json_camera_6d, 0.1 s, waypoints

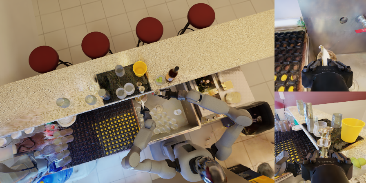R 168 10 1244, -84 -10 53, 23 -96 18, 34. L 56 148 1520, -18 -48 86, 97 -21 8, 18. Camera 1949, 0 -18 -98
{"right": {"position": [0.168, 0.010, 1.244], "rotation": [-0.486, -0.267, -0.832, 0.227, -0.958, 0.175], "gripper": 0.034}, "left": {"position": [0.056, 0.148, 1.520], "rotation": [-0.143, -0.853, -0.502, 0.973, -0.213, 0.085], "gripper": 0.018}}

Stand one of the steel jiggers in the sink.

{"right": {"position": [0.191, 0.023, 1.247], "rotation": [-0.480, -0.266, -0.836, 0.226, -0.958, 0.175], "gripper": 0.000}, "left": {"position": [0.054, 0.151, 1.500], "rotation": [-0.167, -0.802, -0.574, 0.960, -0.264, 0.090], "gripper": 0.000}}
